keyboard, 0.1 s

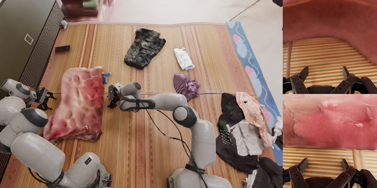R -261 1118 473, -71 71 -5, -7 1 100, 89. L -701 1117 449, 43 90 -4, -9 0 -100, 89. Camera 1134, 1 90 44, 100 -2 0

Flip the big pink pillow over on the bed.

R> a8 r1 s5 e2 x1 L> d10 f1 w4 e2
